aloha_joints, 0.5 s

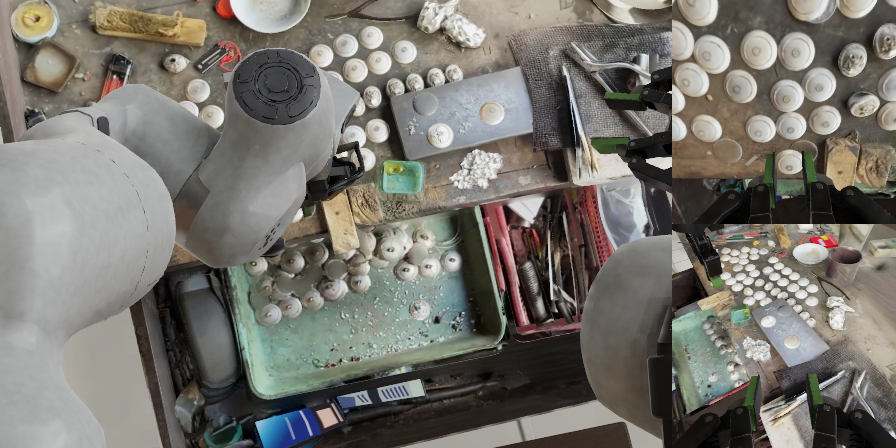R joints 57 30 -78 -147 90 96 -151, 450 -277 118, 31 77 -55, 93 -38 0, 44. L joints -13 18 -16 -139 12 155 -50, 413 57 22, -1 2 -100, 18 -98 -2, 26. Camera 118 30 1101, 24 -2 -97, -8 -100 0
[-0.235, 0.309, -0.286, -2.435, 0.216, 2.703, -0.864, 0.30, 0.993, 0.516, -1.359, -2.561, 1.567, 1.675, -2.635, 0.50]

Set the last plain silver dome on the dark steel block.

[-0.190, 0.239, -0.371, -2.331, 0.140, 2.544, -0.595, 0.00, 0.993, 0.516, -1.359, -2.561, 1.567, 1.675, -2.635, 0.50]
